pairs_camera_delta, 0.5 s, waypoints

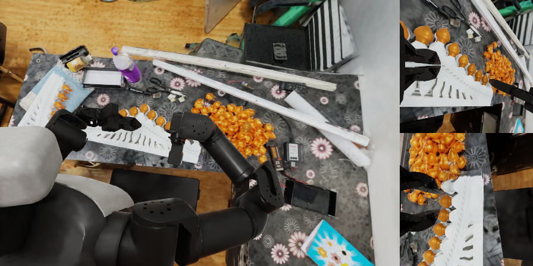R -57 -1 956, 4 8 100, -98 -19 5, 39. L -277 -34 995, 65 12 75, 11 96 -25, 0. Camera 1019, -1 -25 -97

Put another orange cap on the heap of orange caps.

R: position x=+0 y=+6 z=+28 rotation rx=+0.0 ry=+0.0 rz=+0.1 grip=+1 | L: position x=-4 y=+1 z=+3 rotation rx=-0.3 ry=-0.7 rz=+0.0 grip=+1
